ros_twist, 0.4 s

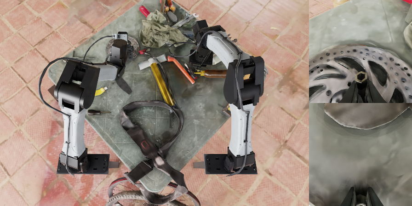R 455 -200 18, 4 -2 -100, -15 -99 1, 14. L 569 163 26, 88 0 -48, -1 -100 -1, 12. Camera -11 6 828, 32 0 -95, 0 -100 0

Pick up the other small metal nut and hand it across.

right_twist: {linear: {x: 0.007, y: 0.000, z: 0.025}, angular: {x: -0.01, y: -0.02, z: -0.01}}
right_gripper: {position: 0.000}
left_twist: {linear: {x: 0.002, y: -0.005, z: 0.041}, angular: {x: -0.01, y: -0.03, z: -0.01}}
left_gripper: {position: 0.021}
